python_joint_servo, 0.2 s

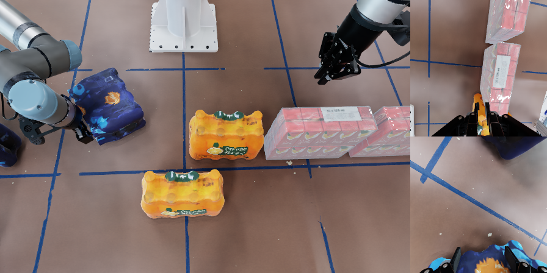R joints 44 -66 90 -96 131 106, 442 -330 37, -31 -4 -95, -82 -48 29, 87. L joints -55 -103 -123 -90 -126 209, 464 336 279, 12 -16 -98, 99 11 10, 18. Camera 852 -4 791, -42 7 -90, 6 100 5
right.servo_j([0.765, -1.148, 1.577, -1.678, 2.282, 1.858])
right.gripper.move(0.087)
left.servo_j([-0.961, -1.804, -2.144, -1.564, -2.202, 3.647])
left.gripper.move(0.018)

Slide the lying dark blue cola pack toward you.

right.servo_j([0.830, -1.150, 1.756, -1.898, 2.306, 1.800])
left.servo_j([-0.780, -1.950, -2.157, -1.591, -2.105, 3.396])
left.gripper.move(0.000)
